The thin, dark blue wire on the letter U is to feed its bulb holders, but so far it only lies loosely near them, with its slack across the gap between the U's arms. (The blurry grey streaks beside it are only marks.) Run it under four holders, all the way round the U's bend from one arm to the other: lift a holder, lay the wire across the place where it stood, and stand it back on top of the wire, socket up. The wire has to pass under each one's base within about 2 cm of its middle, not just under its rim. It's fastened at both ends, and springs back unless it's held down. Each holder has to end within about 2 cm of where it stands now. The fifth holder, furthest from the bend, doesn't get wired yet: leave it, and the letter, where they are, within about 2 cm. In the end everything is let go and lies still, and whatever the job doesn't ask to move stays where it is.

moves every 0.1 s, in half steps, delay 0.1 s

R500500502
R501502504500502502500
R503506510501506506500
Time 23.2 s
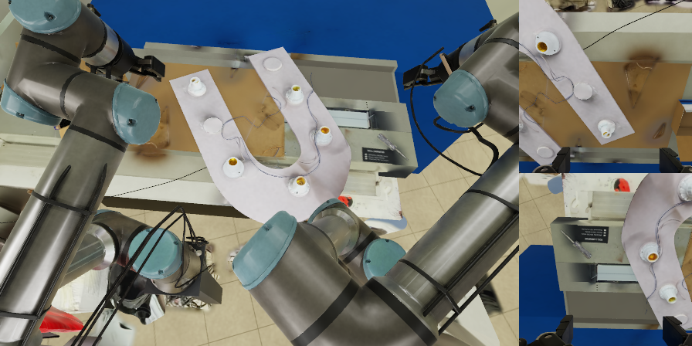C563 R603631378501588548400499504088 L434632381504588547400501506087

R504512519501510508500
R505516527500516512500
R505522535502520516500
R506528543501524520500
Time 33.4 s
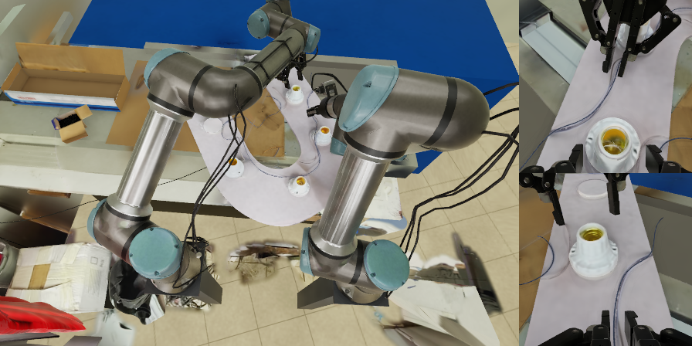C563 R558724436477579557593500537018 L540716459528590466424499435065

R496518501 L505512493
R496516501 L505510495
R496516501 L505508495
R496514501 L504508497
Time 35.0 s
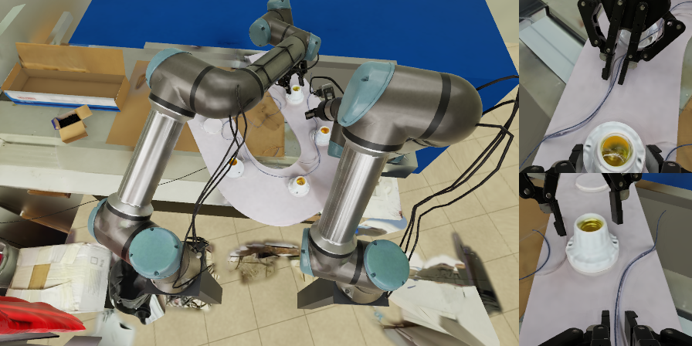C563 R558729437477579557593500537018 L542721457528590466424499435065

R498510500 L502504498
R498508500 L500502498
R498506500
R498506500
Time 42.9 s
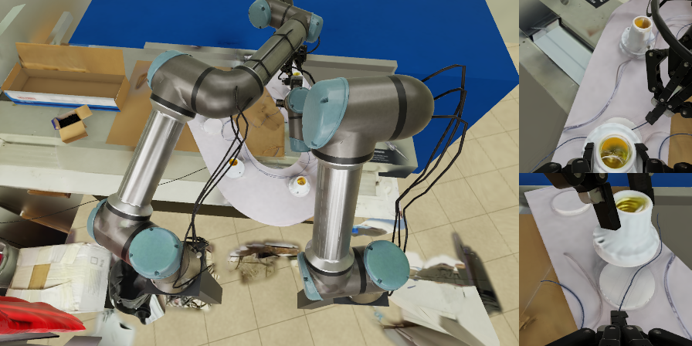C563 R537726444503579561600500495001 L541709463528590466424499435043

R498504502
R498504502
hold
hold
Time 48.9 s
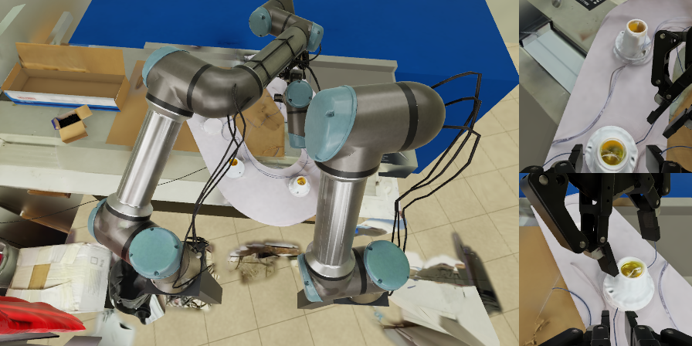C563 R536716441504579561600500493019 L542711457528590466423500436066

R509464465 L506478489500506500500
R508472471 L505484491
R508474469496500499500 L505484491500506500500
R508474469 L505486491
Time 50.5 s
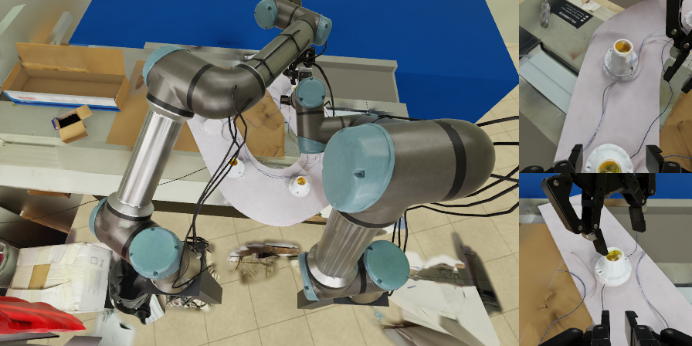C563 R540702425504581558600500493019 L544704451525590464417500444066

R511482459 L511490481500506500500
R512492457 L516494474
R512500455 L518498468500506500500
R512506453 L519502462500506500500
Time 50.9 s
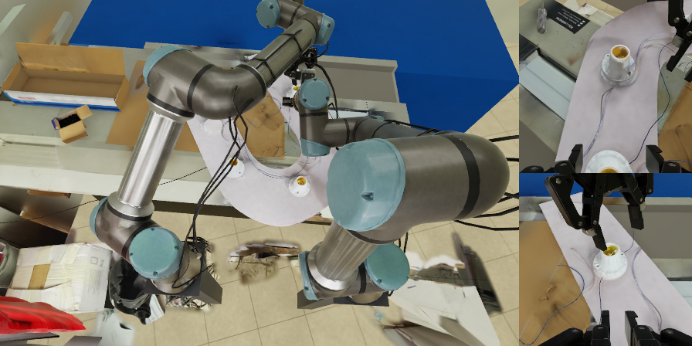C563 R541699420503582557600500494019 L545703449524590463416500446066

R512508453 L521502460500506500500
R512508455 L519502462
R512508455 L519504462500506500500
R512510455498500500500 L519504462
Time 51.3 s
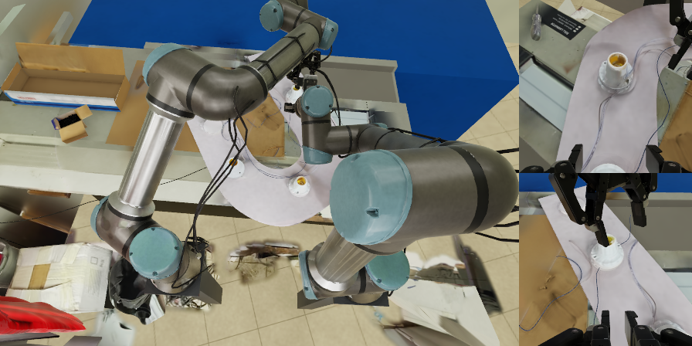C563 R542700414503582557600500494019 L548703445523590462415500448066

R512512455 L519506462498506500500
R512512455 L521506460
R512514455 L521506460498506498500
R512514455 L521504462
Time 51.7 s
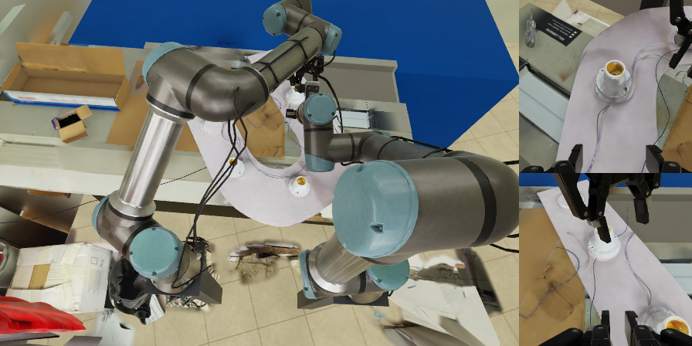C563 R544701409504582557600500494019 L550703440522590462414500450066

R512514455 L521504462500506498500
R512516455 L521506462
R512516455498500500500 L521506460500506500500
R512518455 L521508460
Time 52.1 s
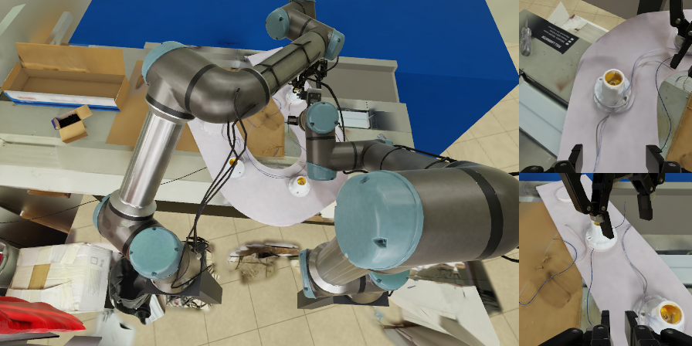C563 R545703403504582557600500494019 L553704436522590461412500452066

R512518455 L521508460500506500500
R512518455 L519508460
R512520455 L519508462500506500500
R512520455 L519508462
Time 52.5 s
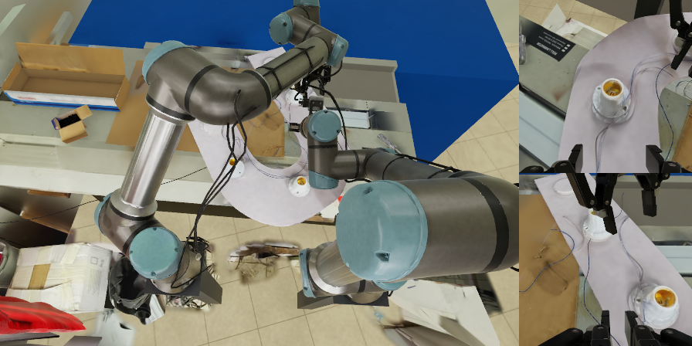C563 R546705398504583556600500494019 L555705431521590461411500454066

R512522457498500500500 L519508462498506500500
R512522457 L519508462
R511522459 L519508464
R511520461 L519508466498504500500
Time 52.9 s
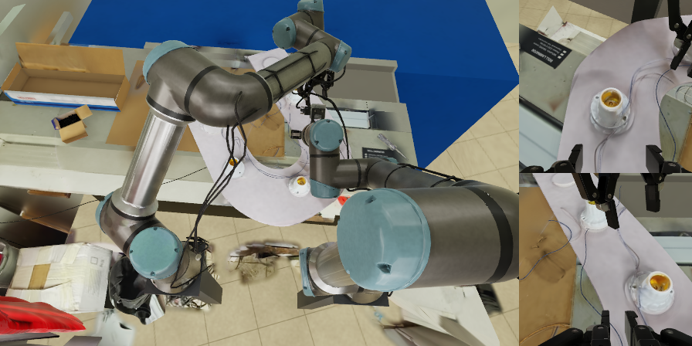C563 R548707393504583556600500494019 L557706427520589460410500456066

R509518465 L518506470
R508518467 L516506472500504500500
R508518471 L514506474
R508516473 L513506478
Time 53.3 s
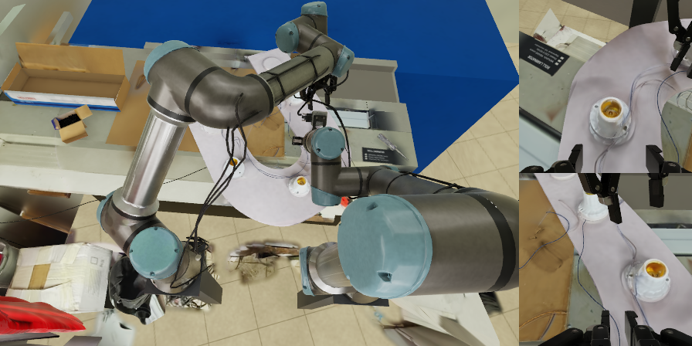C563 R549709388504583555600500494019 L559706423519589459410500457066

R507516475 L511506479500504500500
R507514479498500502500 L511506481
R505512480 L508506483
R504512482 L508504485
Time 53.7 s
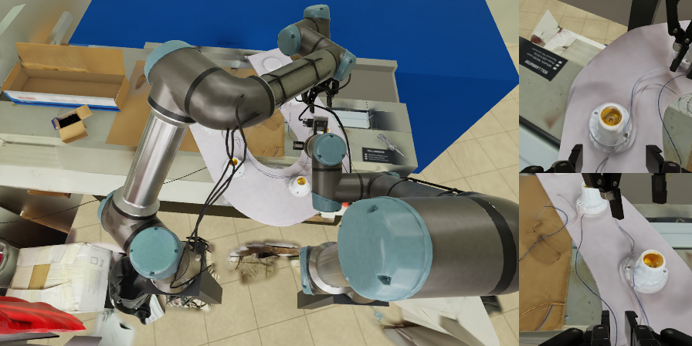C563 R550711385504583555600500494019 L561707420519589459409500459066

R504510484 L508504487
R504510484 L508504487
R504508486 L506504489500502500500
R504508488 L506504489
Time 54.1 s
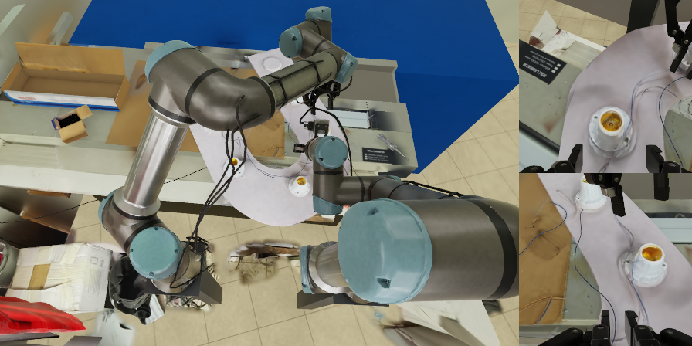C563 R550712383503584555600500494019 L562707419518589459409500459066

R504508488 L505504491
R503508490 L505502493
R503506490 L503502492
R503506492 L503502492
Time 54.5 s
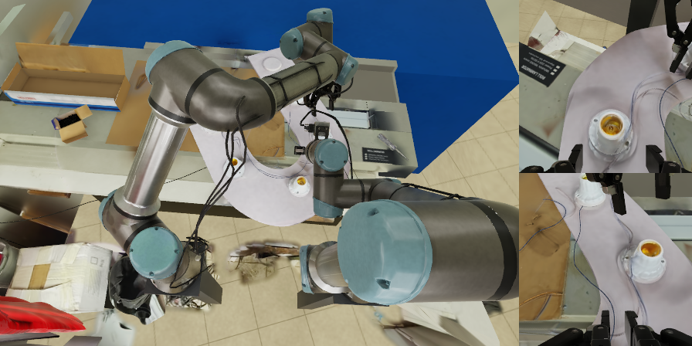C563 R550713382503584555600500494019 L562708417518589459408500460066

R503506492 L503502492
R503506492 L503502494
R503506492 L503502494
R503504492 L505502495498502500500
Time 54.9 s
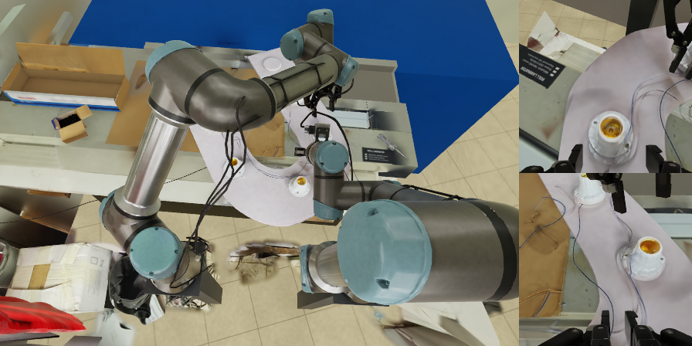C563 R551714381503584555600500494019 L563708417518589459408500460066

R501504492 L505502495
R501504494 L505504493
R501504494 L505504493
R503506494 L505504495
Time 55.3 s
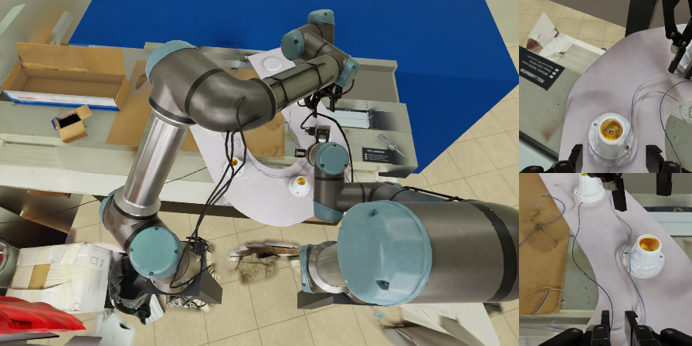C563 R551714380503584555600500494019 L563708416518589459408500461066

R503504494 L503506494
R503504496 L503506496
R500502498 L500504498
R500502498 L500504498
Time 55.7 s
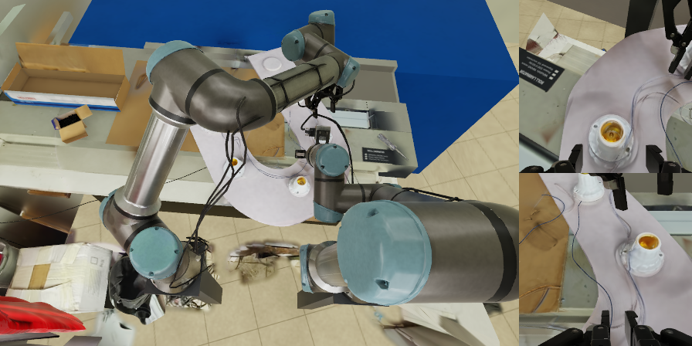C563 R551714380503584555600500494019 L563708415518589459408500461066

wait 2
R499510508498496500500 L503510496
R498518516498492500500 L503516494
R497528524498488500500 L505522493
R498530532500488500500 L505526491
R498528528500488500500 L505522491
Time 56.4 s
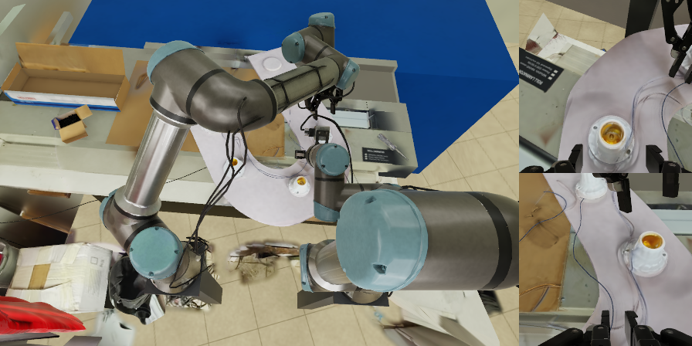C563 R551716381502584554600500496019 L564710415518589458408500461066

R498528530500488500500 L505524491
R498530530500488500500 L505524491
R498530530500488500500 L505524491
R496530530500488500500 L505524491
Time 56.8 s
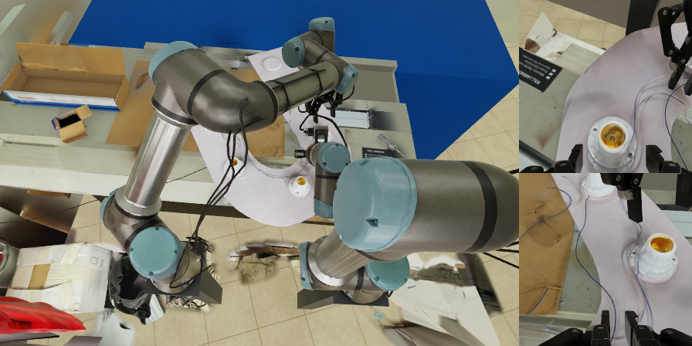C563 R551720384499584554600500501019 L564713413518589458408500461066

R496528528500490500500 L505522491
R497522522500492500500 L503518492
R500520518 L503518492
R500520512 L503518492
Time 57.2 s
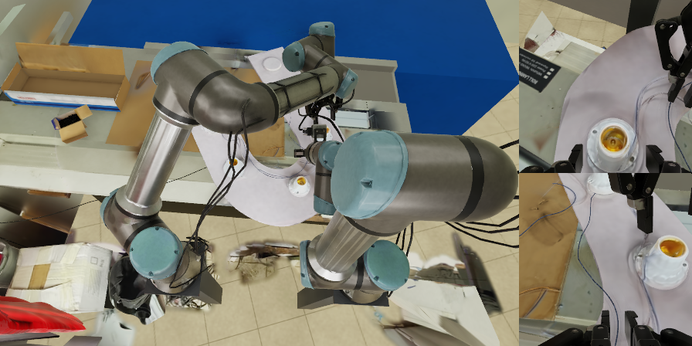C563 R550723387497584554600500506019 L565715412518589458408500461066

R501520510 L503520490
R501518508 L505520491
R499518506 L505520491
R499516504 L505518493
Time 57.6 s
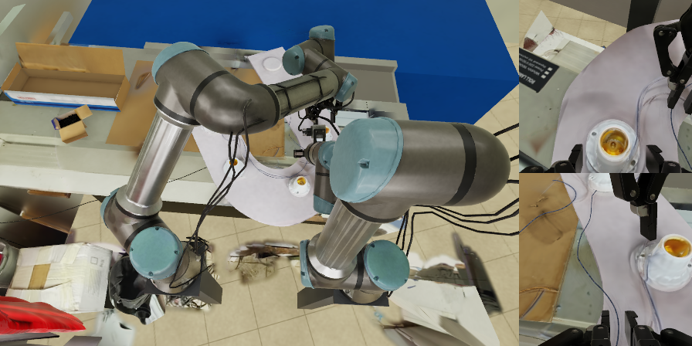C563 R550725388496584554600500507019 L565718411518589458408500461066

R499514504 L503518492
R499514504 L503516492
R499512504 L503514494
R500512502 L503512494
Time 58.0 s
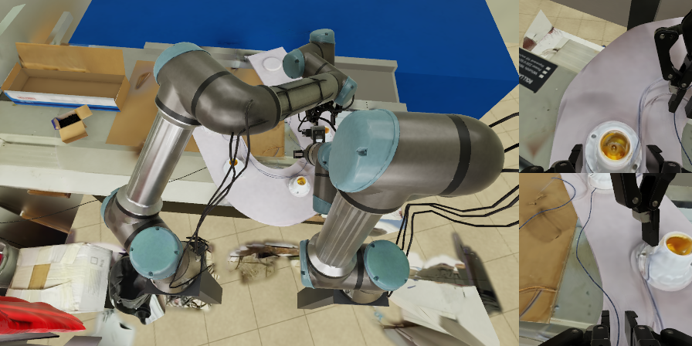C563 R550727389496584554600500507019 L566720410518589458408500461066

R500510502 L503512494
R500510502 L503510496
R500508502 L501510496
R500508502 L501508496
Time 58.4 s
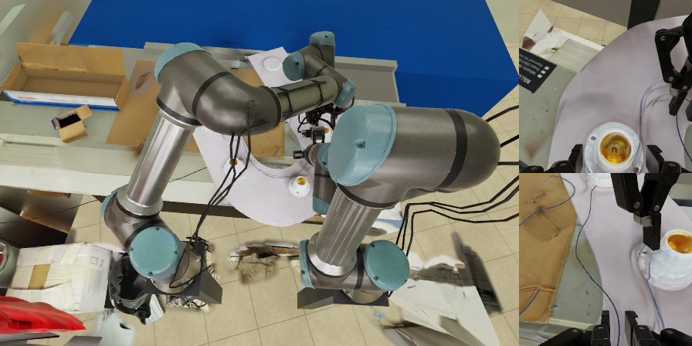C563 R550728389496584554600500507019 L566721410518589458408500461066

R500508502 L501508496
R500508502 L501506496
R500508502 L503506496
R500508502 L502506498
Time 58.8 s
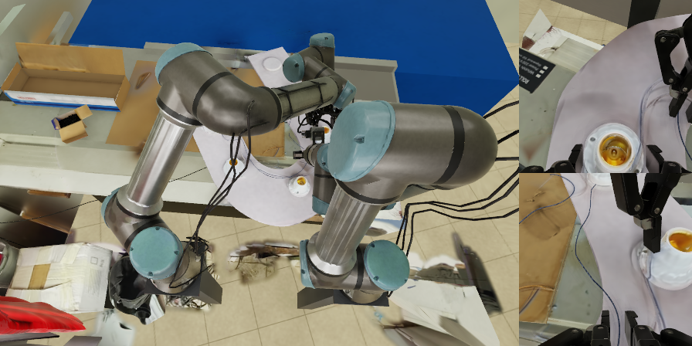C563 R550729389496584554600500507019 L566722409518589458408500461066

R500506502 L502508498
R500506502 L502508498
R500506502 L501508496
R500506502 L501508496
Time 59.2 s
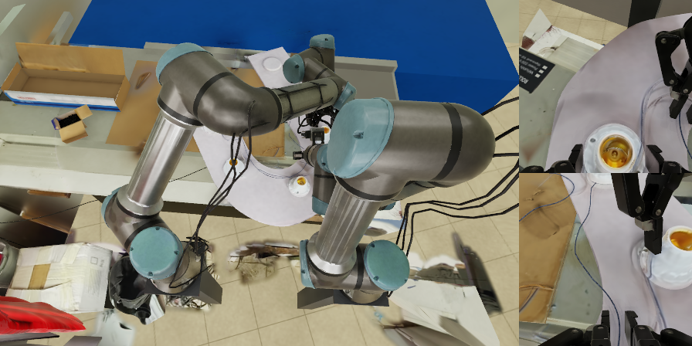C563 R550730389496584554600500507019 L567723409518589458408500461066

R500506502 L500506498
R500504502
hold
hold
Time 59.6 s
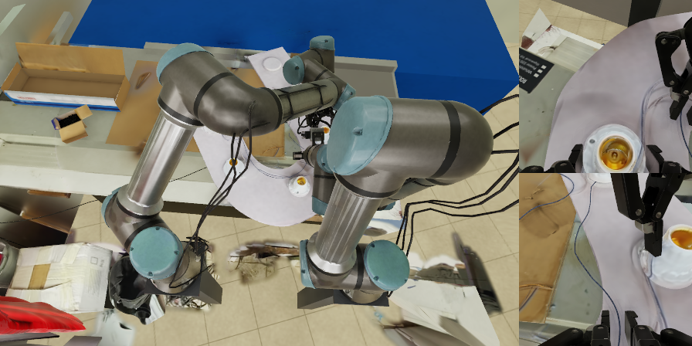C563 R550730389496584554600500507019 L567724408518589458408500461066

hold
hold
R500502502500500500482 L500500500500500500460
R500500500500500500482 L500500498500500500460
R500500500500500500482 L500500498500500500460
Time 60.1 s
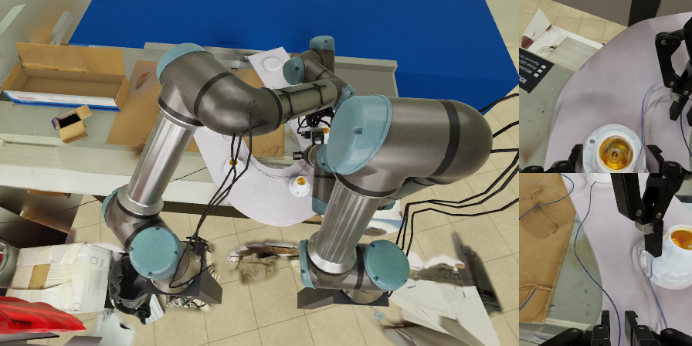C563 R550731389496584554600500507019 L567724408518589458408500461066

L500500498
R500500500500500500494 L500498500500500500460
L500498500502500500460
L500498500502500500460
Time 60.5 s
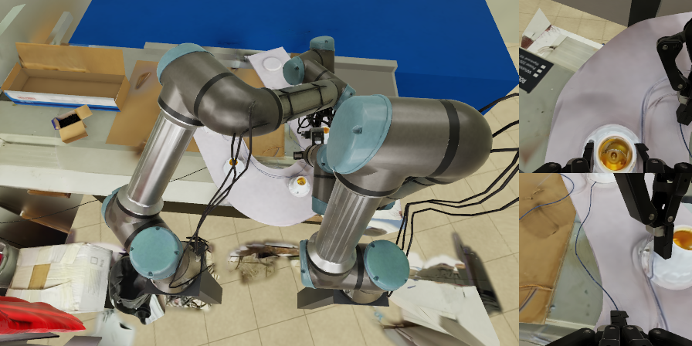C563 R550731390496584554600500507001 L567724408518589458408500461044

L500498500502500500460
R502496500500494500500 L500484502
R504492501500490500500 L497474504
R506486503500484500500 L497464506
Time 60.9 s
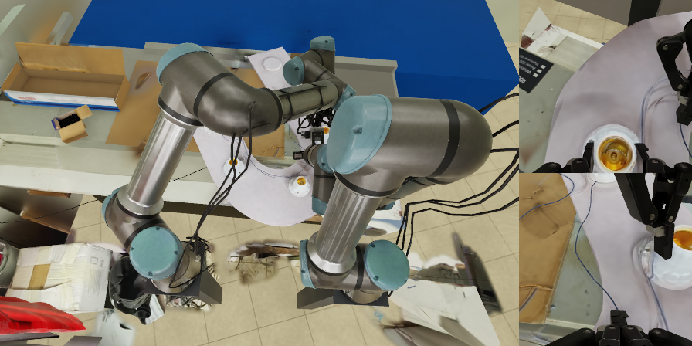C563 R550731390496584554600500507001 L567724408517589459408500461044

R508484503500482500500 L495456507
R510482503500480500500 L495450509
R510480503500478500500 L495450509
R508484503500484500500 L495458509
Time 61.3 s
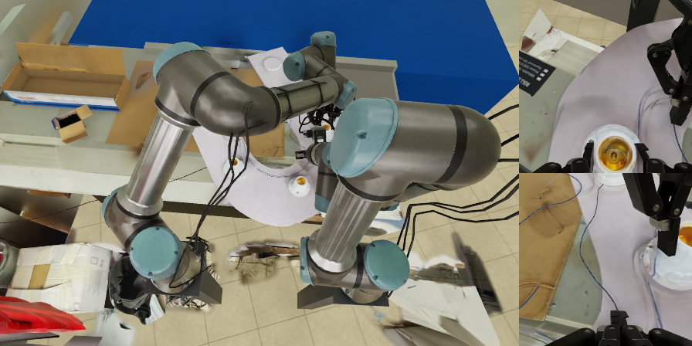C563 R551729390492584553599500514001 L566719409517589459408500461044

R513482506500486500500 L492466513
R521480509500488500500 L490472517
R529476512500490500500 L485474520
R534472515502490500500 L483476522
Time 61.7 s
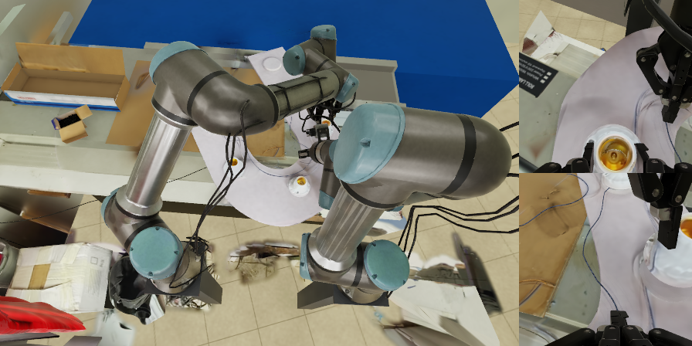C563 R552727390488584553598500521001 L565715410517589459408500461044

R536472517502490500500 L481476524
R532474514502492500500 L483478522
R534482517502486500500 L488484517
R536490517500482500500 L492488511
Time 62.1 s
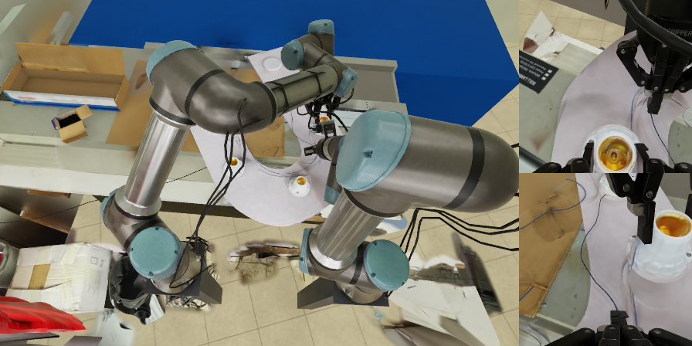C563 R556724392486584552597500525001 L563713412517589459408500461044

R540496519500476500500 L497492508
R536498517500476500500 L499496504
R536500517502474500500 L499496504
R538500517502474500500
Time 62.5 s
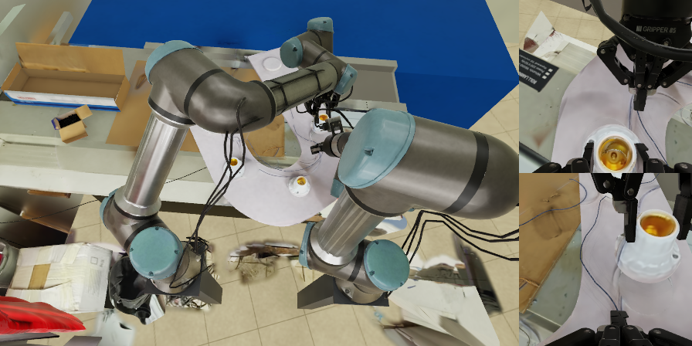C563 R561723394482584551594500533001 L563712413517589459408500461044

R540500519502472500500
R536500517502476500500
R538500517500474500500
R538500517500474500500
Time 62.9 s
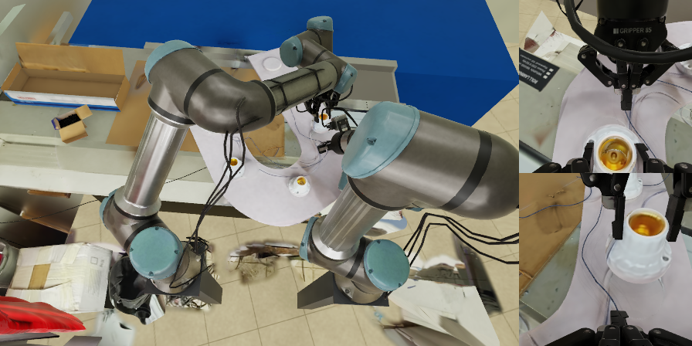C563 R565724396476584549590500543001 L562711413518589459408500461044

R540500517500472500500
R536500517502474500500
R534500517502476500500
R532502514502478500500
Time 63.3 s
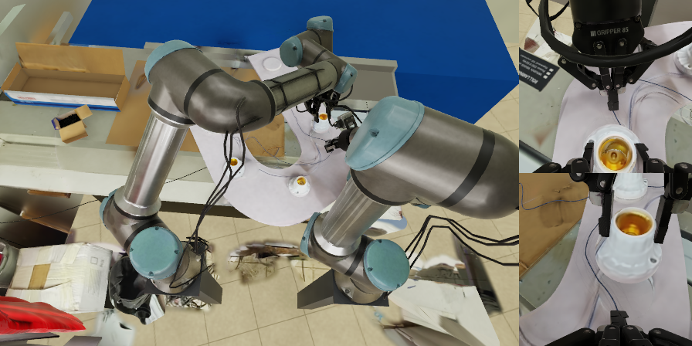C563 R569724398471584546585500553001 L562711413518589459408500461044

R530502514500480500500
R529502512500480500500
R527502512500482500500
R525502511500484500500
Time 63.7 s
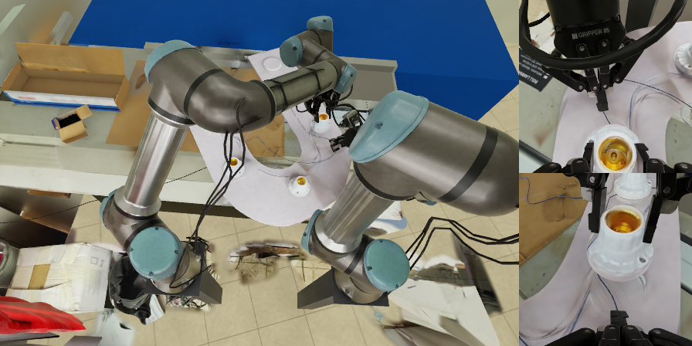C563 R573724399467584543580500560001 L563711413518589459408500461044

R519502509500488500500
R515504506500488500500
R511508506500488500500
R509510505500488500500
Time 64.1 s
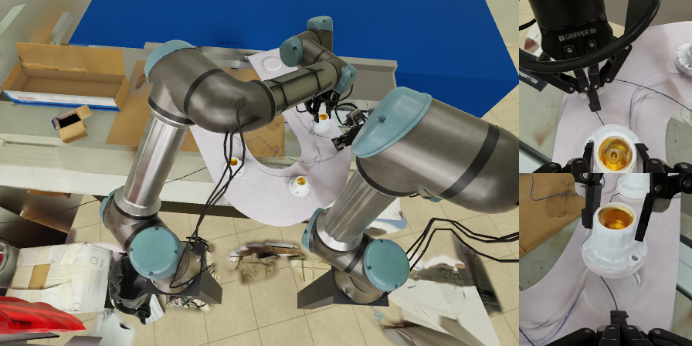C563 R575725400465584541576500565001 L562711413518589459408500461044

R508512503500488500500
R506512503502488500500
R506512503502490500500
R506510503502490500500
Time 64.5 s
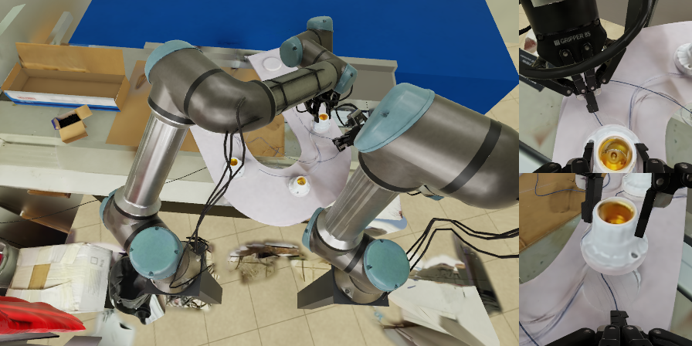C563 R576726401463584539572500569001 L563711413518589459408500461044

R506508503500492500500
R504508503500492500500
R504506503500494500500
R504506503500494500500
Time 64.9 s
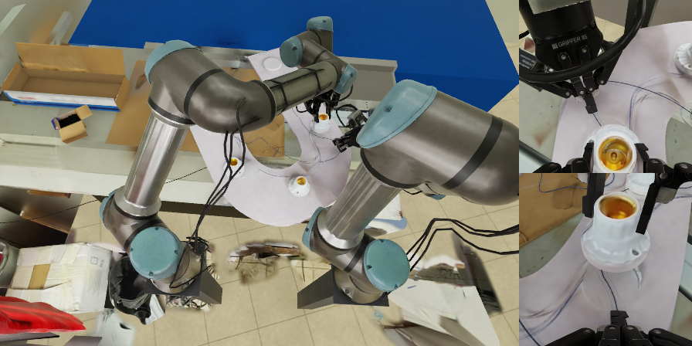C563 R577727401461584538570500572001 L563711413518589459408500461044

R504506503500494500500
R506508503500494500500
R506508503500492500500
R506508503500492500500
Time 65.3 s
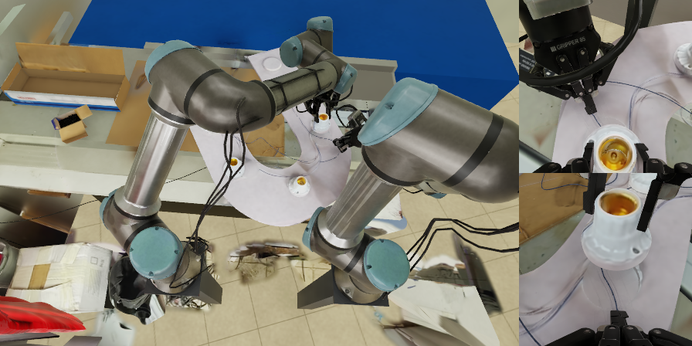C563 R577728401460584537568500573001 L563711413518589459408500461044

R504508503500492500500
R504506503500494500500
R504506503500494500500
R504506503
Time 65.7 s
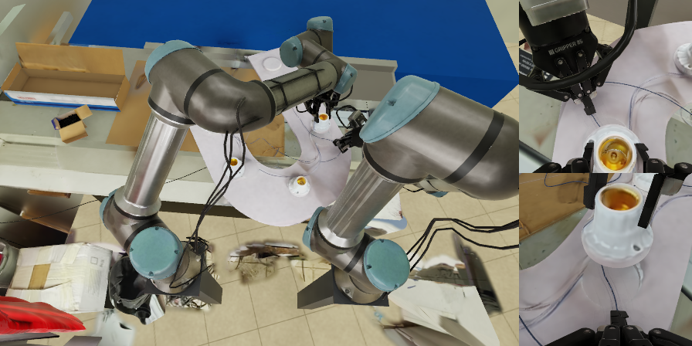C563 R577729401459584535566500576001 L563711413518589459408500461044

R504504501
hold
hold
hold
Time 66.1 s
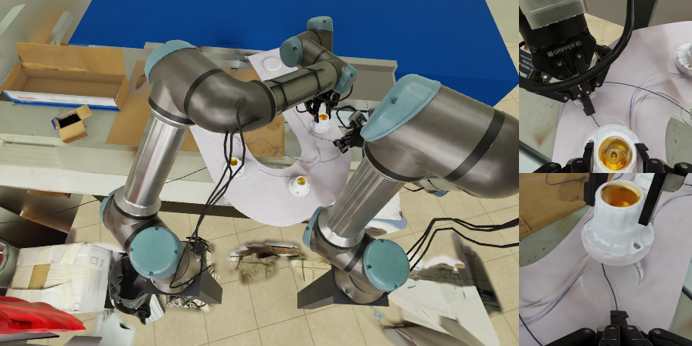C563 R578729401459584535564500576001 L562711413518589459408500461044

hold
R502500502 L505510495
R501500504 L508518489
R501500504 L512524483
R501500504 L513528481
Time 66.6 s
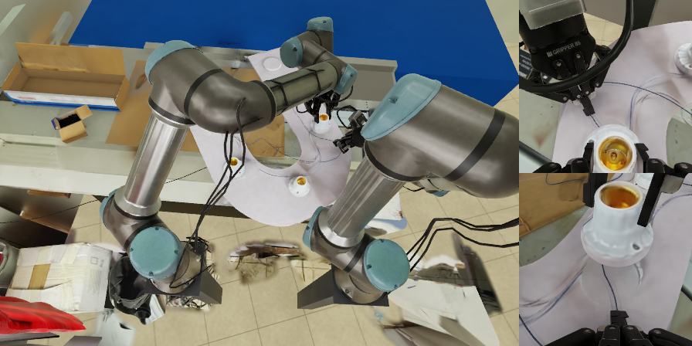C563 R578730402459584535564500577001 L563712413518589459408500461044

L513528481
R499500504 L513526481
L512526483
R500500502 L510524485
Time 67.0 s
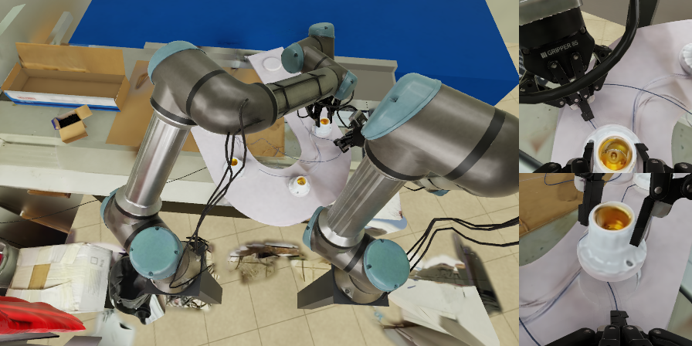C563 R578730402459584535564500577001 L564715411518590459408500461044

R500500502 L510522485
L508520487
R500500502 L508518489
L508516489
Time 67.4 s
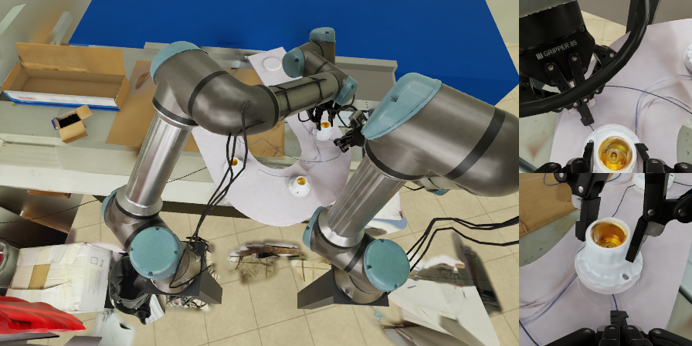C563 R578730402459584535564500577001 L565718409518590459408500461044

R500502502 L507514491
L505512491
L505512493
L503512494
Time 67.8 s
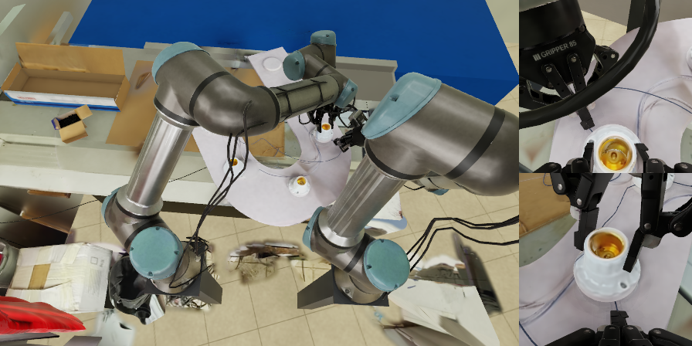C563 R578730403459584535564500577001 L566719408518590459408500461044

L503512496
L500510498
L500510498
L500510498
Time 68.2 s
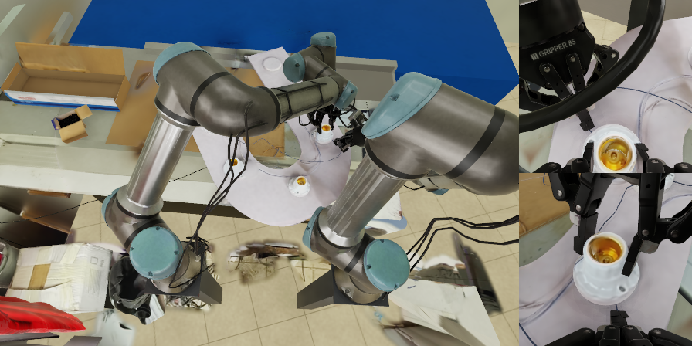C563 R578730403459584535564500577001 L566720408518590459408500461044

L500510498
L500510498
L500510498
L500510498
